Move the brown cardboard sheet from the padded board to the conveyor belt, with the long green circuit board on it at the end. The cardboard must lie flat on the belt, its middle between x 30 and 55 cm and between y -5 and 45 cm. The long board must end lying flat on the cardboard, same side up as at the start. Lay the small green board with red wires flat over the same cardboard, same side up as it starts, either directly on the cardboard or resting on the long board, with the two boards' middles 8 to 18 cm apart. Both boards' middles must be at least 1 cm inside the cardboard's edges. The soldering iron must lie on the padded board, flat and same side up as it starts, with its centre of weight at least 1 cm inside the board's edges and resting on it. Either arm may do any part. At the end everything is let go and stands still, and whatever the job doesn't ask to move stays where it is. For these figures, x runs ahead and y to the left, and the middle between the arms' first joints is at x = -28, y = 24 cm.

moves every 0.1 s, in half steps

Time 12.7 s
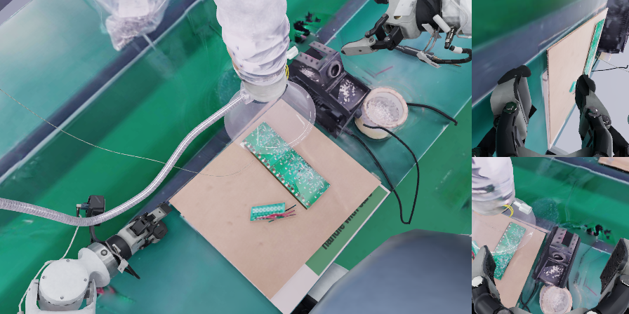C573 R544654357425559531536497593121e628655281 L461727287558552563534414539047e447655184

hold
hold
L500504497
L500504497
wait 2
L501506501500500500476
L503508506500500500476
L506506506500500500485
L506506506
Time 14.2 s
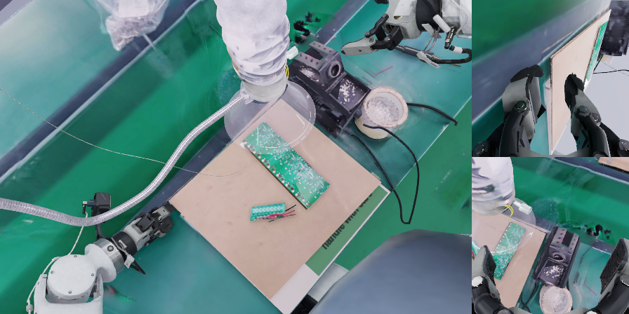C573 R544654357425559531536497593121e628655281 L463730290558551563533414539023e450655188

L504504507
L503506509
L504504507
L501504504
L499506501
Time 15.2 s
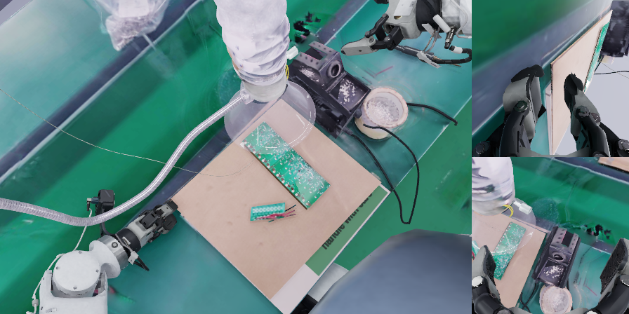C573 R544654357425559531536497593121e628655281 L464732291558551563534414539022e452656191

hold
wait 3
L500500503
L501498504
L507498510
L513500516
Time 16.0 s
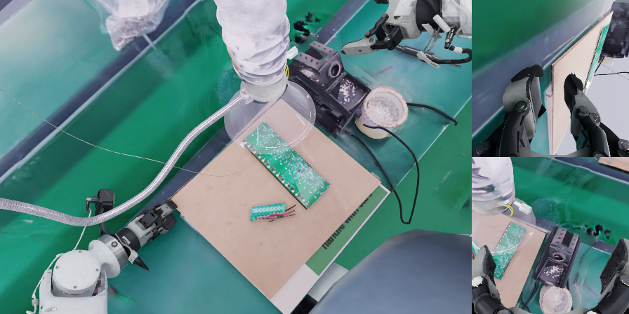C573 R544654357425559531536497593121e628655281 L464732292558552563534414539022e452656191

L515500518
L511498517
L507498510
L503500506
hold
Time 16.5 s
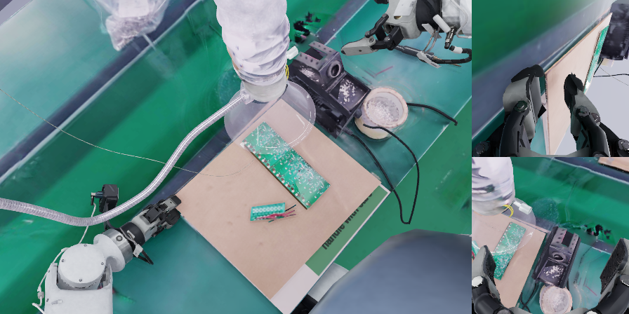C573 R544654357425559531536497593121e628655281 L466732294558552563534414539022e454656193

hold
L503498500501500499478
L503498500501500499478
L503498500501500499490
L501498501500500500494
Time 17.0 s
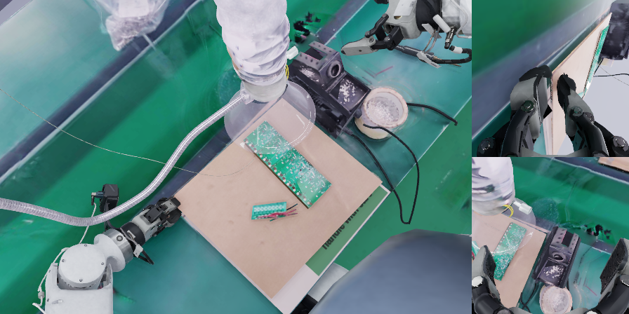C573 R544654357425559531536497593121e628655281 L466732294558551563534414539007e454656194

L501498501500500500494
L501498501500500500495
hold
hold
R496514476510490501460 L483498491
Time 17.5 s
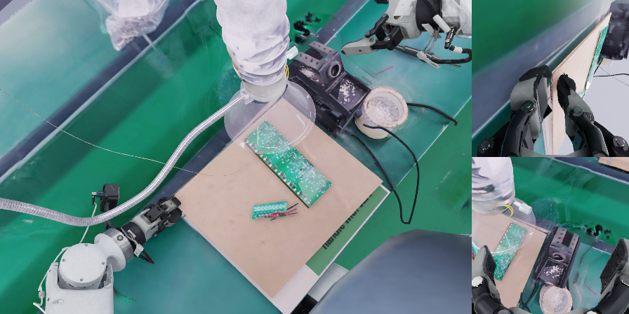C573 R544654356425558531535495594115e628656278 L466732294558551563534414539007e453656193

R493528450520482500460 L468494481500496500495
R489550418528472500460e503532404 L453494476500494500495
R482560397537464500460e492538378 L453494476500492500495
R484574384537462500460 L458494477500494500495
R481570384538464502463 L456496476501494499495
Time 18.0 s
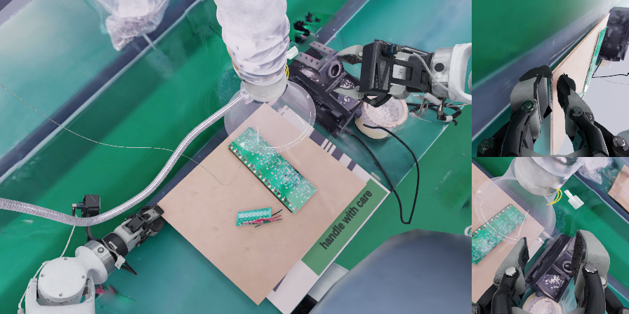C573 R540666336416548526509465593043e627662255 L456730289556551565532414540007e450655188

R482576380535466499479 L455496477501494499495
R481586364541462496491e540422379 L453496479500492500495
R477600346544464493500e536404374 L452496480500492500495
R473610330545466492500e536388380 L452494483500494500495
R470618316547470485500e526384387 L451494481500494500495
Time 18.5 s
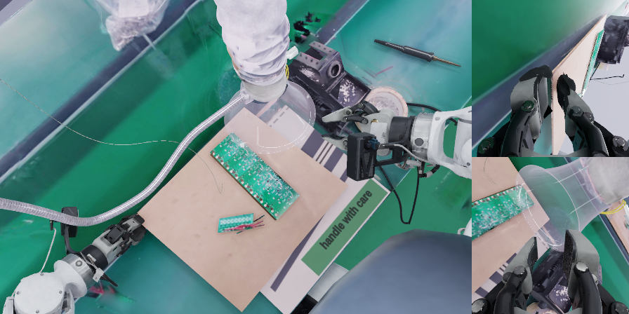C573 R536682316415544527494439579028e634648235 L446729284553551568530414541006e447654185

R466618312545476480500e515392398 L446494483500492500495
R463610317544480476500e506410424 L449496483500492500495
R461598330540482475500e502436451 L452496486500494500495
R463588348538482473500e504466482 L458496488
R467582370534484472500 L466496494501494501495
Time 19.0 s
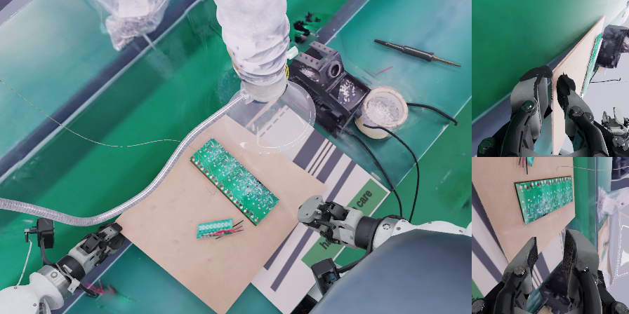C573 R529707281422552535466418545028e636635223 L435729280550551570528414543006e446652185

R467580404527488476500 L483496500e503504497
R464578432518492485500e516570602 L492496500
R466564466510492493500e511572605
R470550484504492499500
R482524501
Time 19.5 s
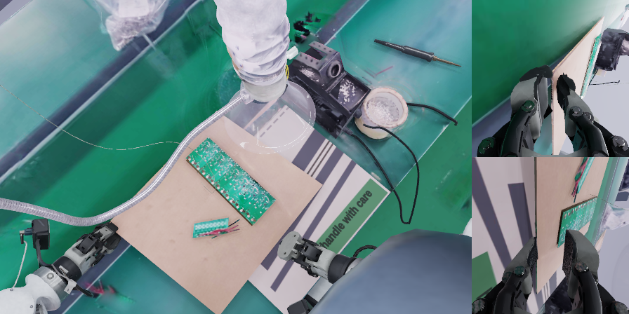C573 R522723270425555537455417533028e637646236 L434728280549551571528414543006e446653184

R493508501e499512516
Re503504514
hold
hold
hold
R492518491500502500500
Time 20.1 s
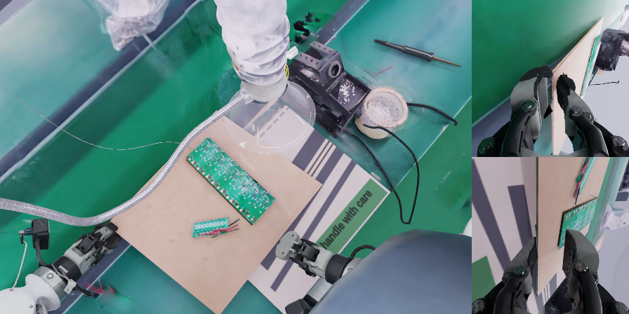C573 R522724270426555538455417533028e636648238 L434728280549551571528414543006e446653184

R485536484500506500500
R476536490499506499500e476542521
R470528498499506499500e479544538
R467512510
R472504514
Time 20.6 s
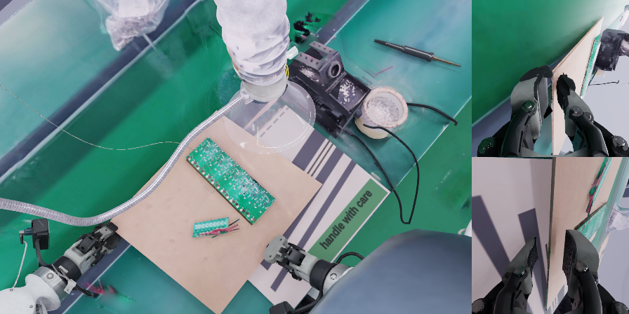C573 R516730270428556540456417535028e631656241 L434728280549551571528414543006e446653184

R483498511e494516528
R493498504e500508525
hold
hold
R500500500500500500471
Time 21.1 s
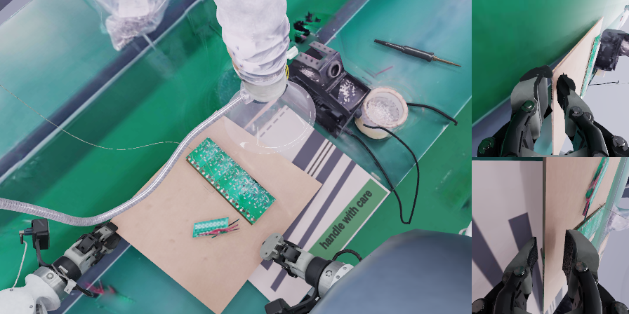C573 R514730270428556541456417535023e630658245 L434728280548551571528414543006e446653185

R500500500500500500471 L500502500
R500502500501500501483e503506540 L500508500
R500504500500500503490e501508550 L501516499
R497506500500496500490 L500520500
R497504500500498500490 L500522500
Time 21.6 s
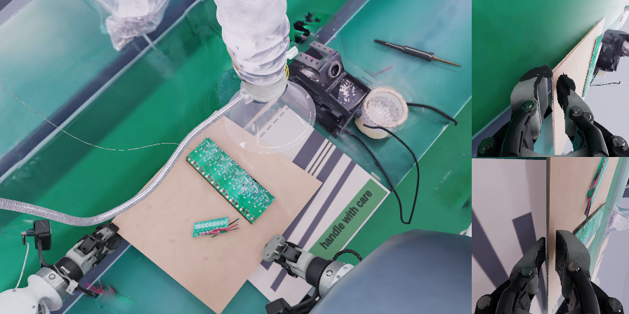C573 R515731271427555540456417535010e630659251 L434731280549550571527414542006e448653188

L500514500
Re498504518 L500504500
Re498502518
hold
hold
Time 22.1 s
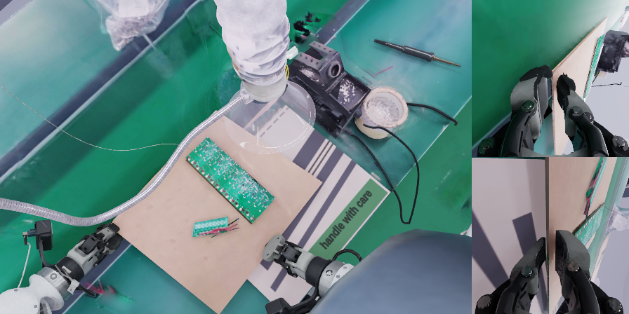C573 R515731271427555541457417535010e630660253 L434732280548551571527414543006e449653191

L501500499499502501514
L501500499499502501513
L500500500500502500510
hold
hold
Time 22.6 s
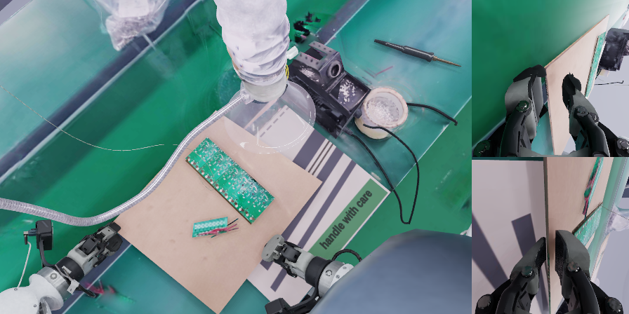C573 R514731271427555540457417535009e630660253 L434732279549551570528414543018e450652192

hold
hold
hold
hold
L492498486490498507500
L480496472480498514500
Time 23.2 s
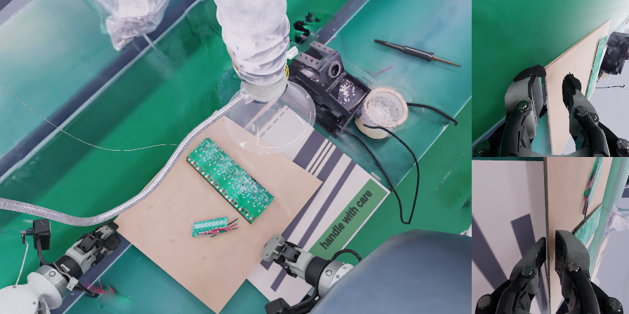C573 R514731271427555540457417535009e629660253 L432732279546556569530417548018e447652187

R476500507 L489476449474504520500
R450502512e463536522 L500460446473504521500
R431498521e448548527 L516436436472504522500
R423498525501502501491 L526420427469504522500
R421498531 L531422435474504520500
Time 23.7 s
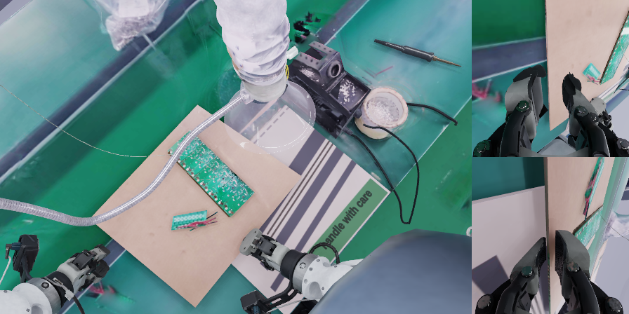C573 R501732274428556541456417535009e620668256 L433718264534580550543440567018e435642162

R421498534500504500491e435544514 L533436445480504517500e488468442
R421498542501504501491e432542522 L527456456484502513500e495482460
R419496546501504501491 L520464466489500508500
R421498550501506501491 L509484480494500506500
R419498555500506503491 L500496492
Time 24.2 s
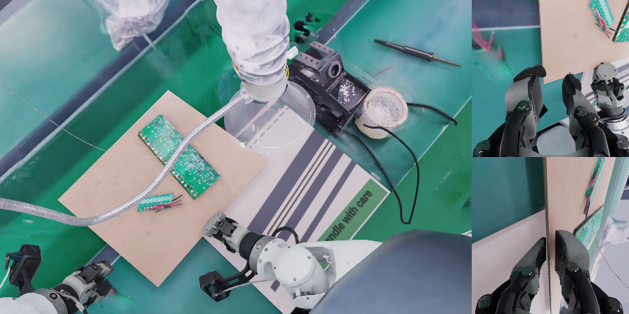C573 R482732284429556543457417537009e603678259 L438709257527587541549450572018e433637154

R420498559 L497504494
R420498559501506501492 L499504493
R420498559501506501492 L499504493
R420498556500506500492 L497504494
R429496553 L497506494
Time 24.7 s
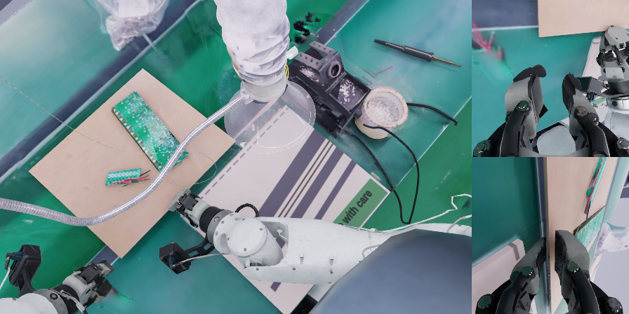C573 R463733297431556545459417538008e584682262 L438708257527587542549450572018e433637154

R435496548500504503492e431500526 L497506494
R450498538501504501492 L497504494
R462498529 L497504494
R479498513 L497506494
R493498504 L497506494
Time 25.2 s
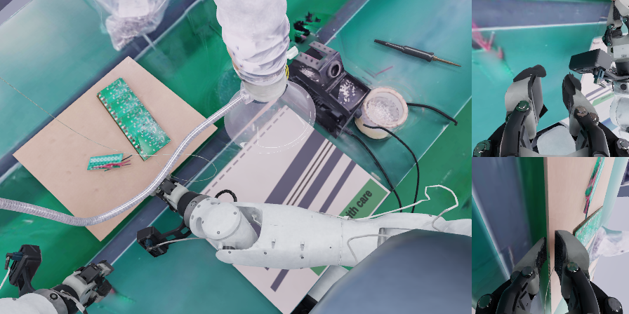C573 R453732304431555547460417538008e574682266 L438708257527587542549450572018e433637154

L497504494
L497504494
L497506494
L497506494
L497504494
L497504494
L497504494
L497504494
L497504494
L499504496
L500504497
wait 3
R500500500500502500514
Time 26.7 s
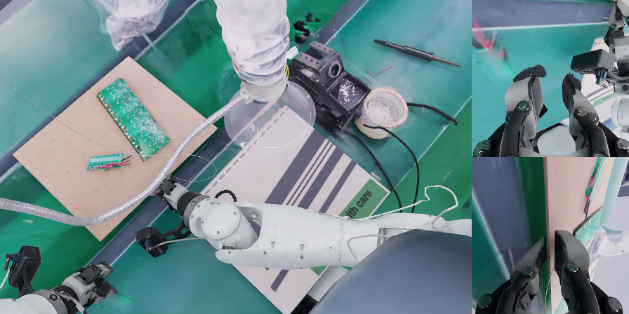C573 R453732304431555547460417538009e574682266 L438709256527587541549451572018e433637154

R500500500500502500514
R500500500499500501511
hold
hold
hold
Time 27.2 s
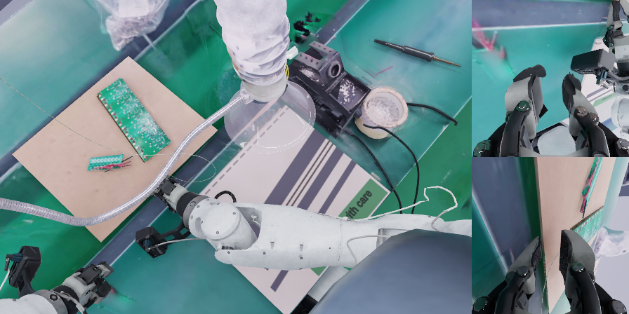C573 R453732304431555547460417539020e574682265 L438709256527587541549451572018e433637154

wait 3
R513500493
R526500483
R533492476
R533482473
R527474476
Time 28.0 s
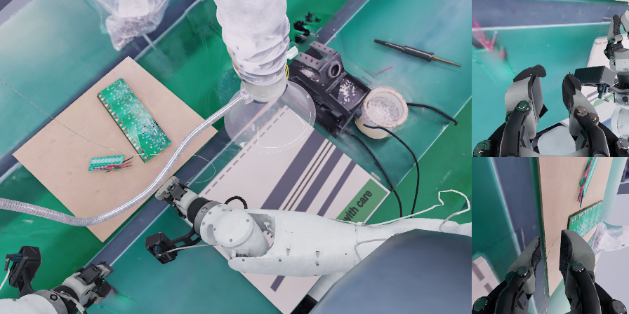C573 R460729300431555547461417539020e580682264 L438709256527587541549451572018e433637154

R524472479
R513482487
R504496493
hold
hold
hold
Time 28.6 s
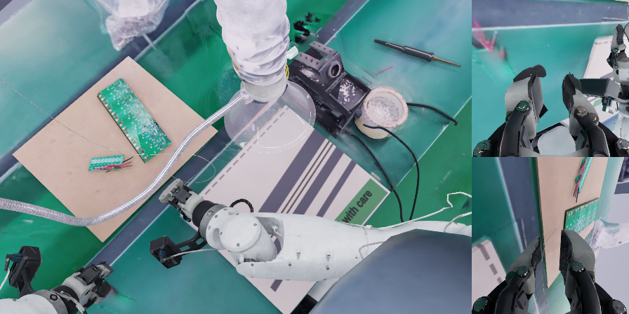C573 R462726299431555547461417539020e585682263 L438709256527587541549451572018e433637154

R527492493504500499514
R551484489507502501514
R585476483510502504510
R609470479511502506500
R625472484508502503500
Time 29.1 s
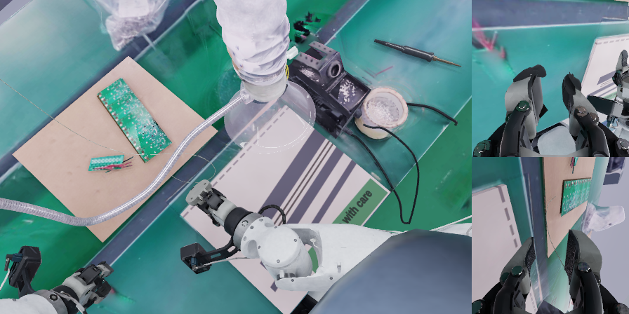C573 R480720296430548553465413533034e602677262 L438709256527587541549451572018e433637154

R629472488506502503500
R632472502503504506500
R634476505500504506500e616412535
R633478512496504504500e606398544
R631480516494504503500
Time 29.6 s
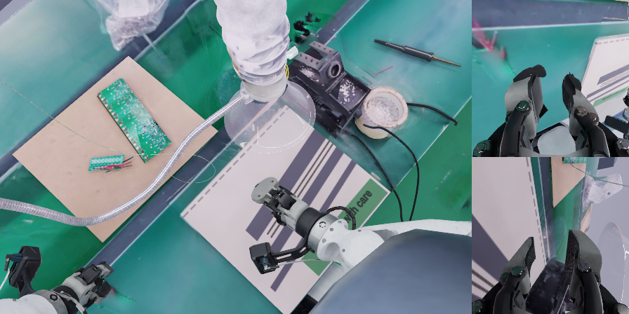C573 R513712298430544556472410534034e630656270 L438709256527587541549451572018e433637154

R630480523493504504500
R631484525490504504500
R630486529489502503500
R629490530486502503500
R627490535483502503500
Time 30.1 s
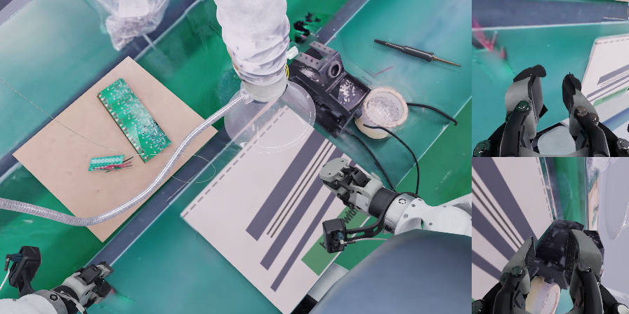C573 R544707306428544554481413545034e642623283 L438709256527587541549451572018e433637154

R626494533482502501500
R643492556483512500500
R650486574483518503500e517478261
R647484586483522503500e494492351
R632486591482522501500
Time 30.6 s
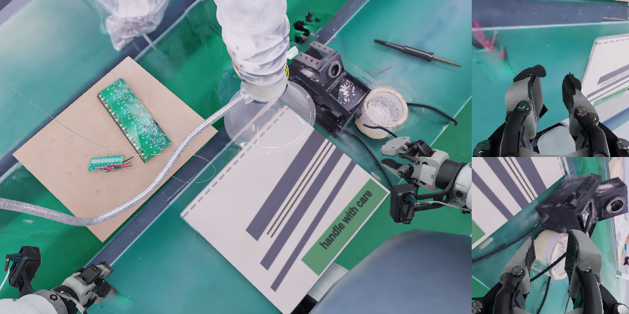C573 R575706319431553550487424563034e648612246 L438709256527587541549451572018e433637154

R611492593477520500500
R607498597476522496500e501516504
R593500605473524493500e501534518
R581500616473528493500
R560504626470530490500
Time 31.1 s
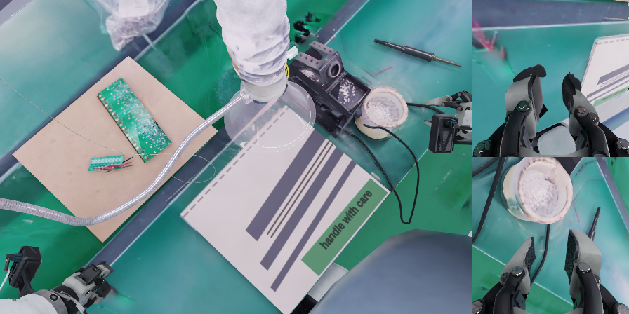C573 R600708343445570546501445584034e648616253 L438709256527587541549451572018e433637154

R547510630468532487500e494560585
R532512635469530486500e484570600
R525510642472534489500
R518514640469532489500
R522522633466532486500
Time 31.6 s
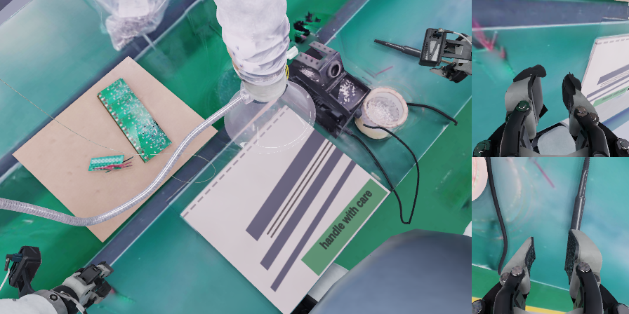C573 R608714375467589533523473594034e642625282 L438709256527587541549451572018e433637154

R516538610475526489500
R508552588483518491500
R505558548490508493500e407450617
R508548528497502491500e402448597
R514536500496498490500
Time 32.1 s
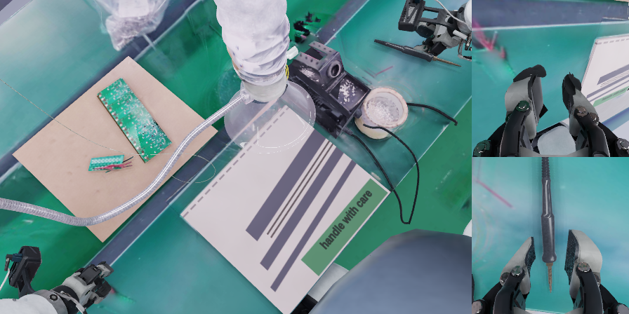C573 R607725391473593527533483593034e621616312 L438709256527587541549451572018e433637154

R523518492497498489500
R509504497
hold
hold
hold
R490514504
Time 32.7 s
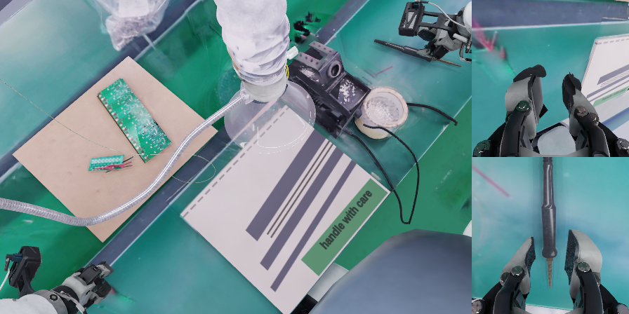C573 R608727391475593527533482593034e618616315 L438709256527587541549451572018e433637154

R479528507499498501500
R486538503499494496500
R499540499497496494500
R500530500
R499524501
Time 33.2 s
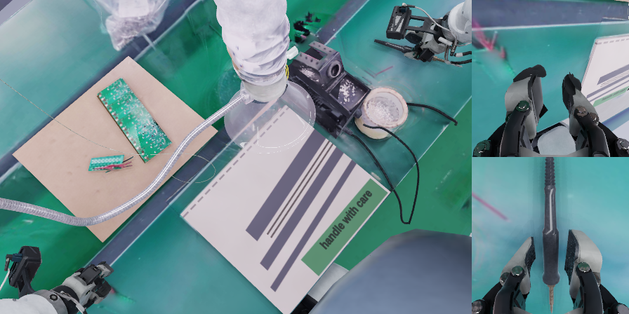C573 R604734392474593526533483593034e606619321 L438709256527587541549451572018e433637154

R504514499
R510506499500498494500
R506502500
hold
hold
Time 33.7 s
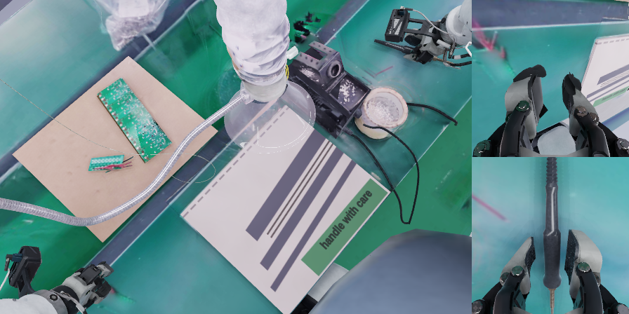C573 R604735392475593526532482593034e601620323 L438709256527587541549451572018e433637154

hold
hold
R500500500500500500473
R500500500500500500473
R500500500500500500482
R500500500499500499489
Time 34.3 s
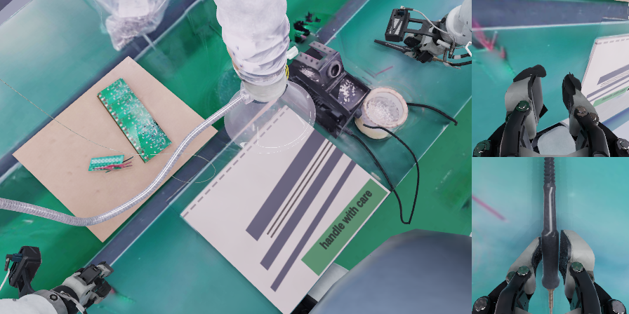C573 R605735392476593526532482593019e601620323 L438709256527587541549451572018e433637154

R500500500499500499489
R500500500500498500489
hold
hold
hold
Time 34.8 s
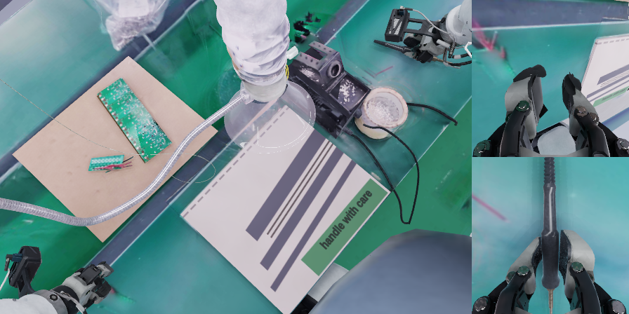C573 R604735392475593526531483593019e602618323 L438709256527587541549451572018e433637154

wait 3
R507472493
R511444486
R503434480501502504490
R492444469501500507490
R489432446501496507490
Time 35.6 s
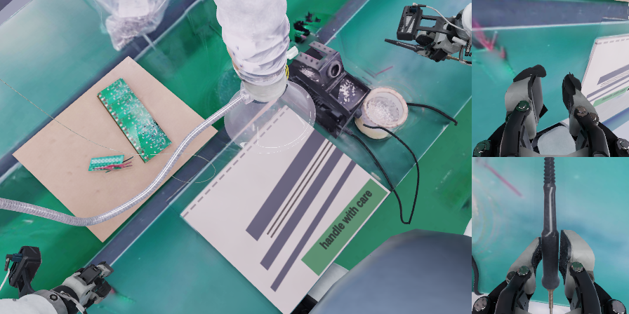C573 R607724385476594525529483594019e610605319 L438709256527587541549451572018e433637154

R495446458
R505444434500492500490
R501446395500488500490
R499442371497488500490
R499444368497488500490
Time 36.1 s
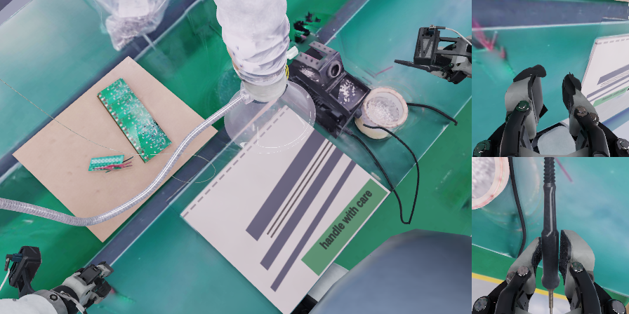C573 R606710363472593523520482596019e602582317 L438709256527587541549451572018e433637154

R496448368499486499490
R492452367497484500490
R481462367497482500490
R474470368497480500490
R455494372499474501490e489474483
